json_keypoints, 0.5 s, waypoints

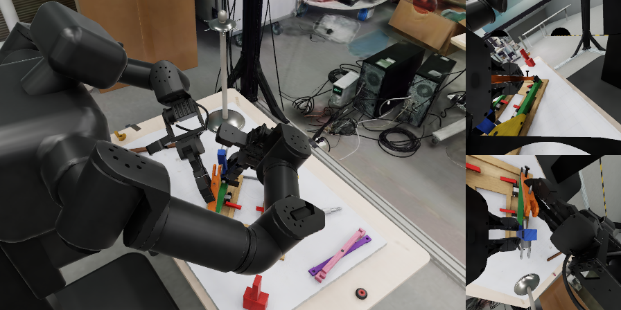R 408 71 97, -19 52 -83, 68 69 27, 18. L 304 5 113, -7 -76 -64, 55 51 -66, 14. Camera -52 -630 977, 40 59 -70, 83 -56 0
{"right": {"points": [431.0, 9.1, 197.0, 395.2, 58.0, 91.7, 420.9, 84.1, 102.0]}, "left": {"points": [312.1, 96.1, 190.1, 313.1, 13.2, 101.6, 294.5, -4.2, 124.3]}}

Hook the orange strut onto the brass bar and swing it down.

{"right": {"points": [428.7, 9.2, 193.5, 398.6, 63.9, 90.5, 412.0, 77.7, 95.8]}, "left": {"points": [324.8, 107.6, 173.4, 315.2, 14.7, 97.3, 305.5, 5.7, 112.2]}}
